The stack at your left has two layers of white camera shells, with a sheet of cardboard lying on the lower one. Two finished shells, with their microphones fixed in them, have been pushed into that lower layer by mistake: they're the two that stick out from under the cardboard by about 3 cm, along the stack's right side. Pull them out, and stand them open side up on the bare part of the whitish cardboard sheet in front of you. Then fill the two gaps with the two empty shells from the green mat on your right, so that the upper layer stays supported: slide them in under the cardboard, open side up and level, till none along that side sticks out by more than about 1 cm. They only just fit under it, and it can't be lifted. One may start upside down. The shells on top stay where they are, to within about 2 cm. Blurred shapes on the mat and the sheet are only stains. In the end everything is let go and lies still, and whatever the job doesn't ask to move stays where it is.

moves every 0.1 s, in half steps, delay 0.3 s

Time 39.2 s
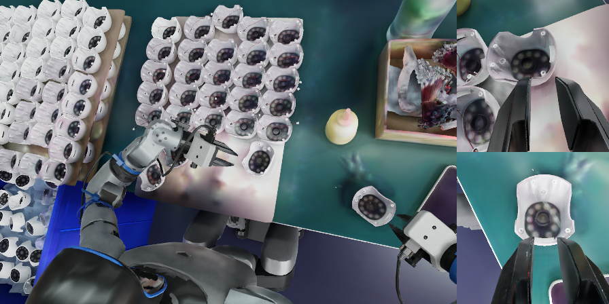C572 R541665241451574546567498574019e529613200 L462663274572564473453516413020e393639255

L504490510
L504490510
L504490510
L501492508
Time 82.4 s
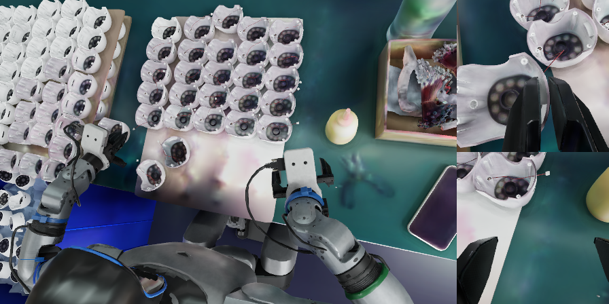C572 R498661270497574567600497508081e528624206 L387660295523565573589516457008e369625218

L478522499
L480516501
L484512499
L484512499
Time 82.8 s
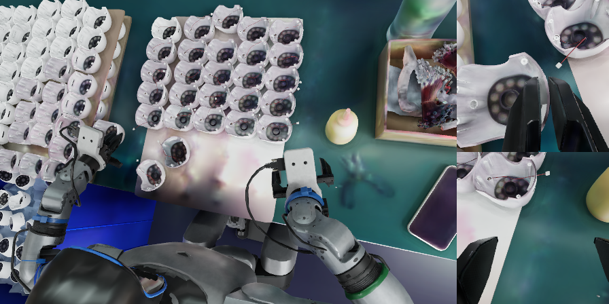C572 R498661270497574567600497508081e528624206 L382663295520565574590517460008e369626217

L484512499499498504493
L484512499
L486510498
L488508500
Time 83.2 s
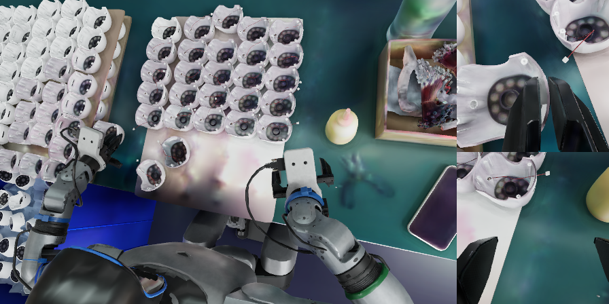C572 R498661270497574567600497508081e528624206 L381665295520565574590517460008e369627217

L490504500
L492502499
L492502499
L492500499
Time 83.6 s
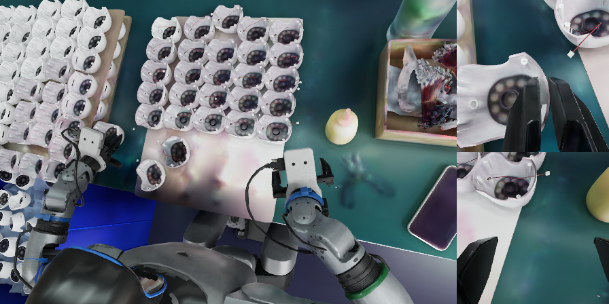C572 R498661270497574567600497508081e528624206 L380666295519565574590518461008e370627217

L491502497
L494500499
L494498501
hold
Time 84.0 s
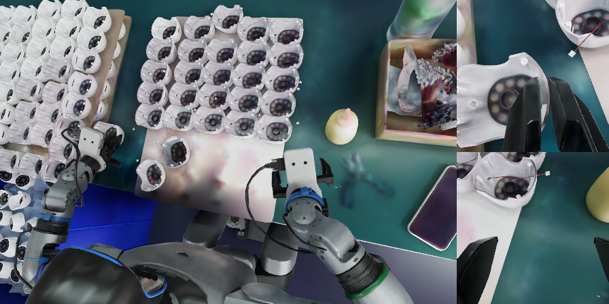C572 R498661270497574567600497508081e528624206 L380666295519565574590518461008e370627217

hold
hold
hold
L502500498493508493493
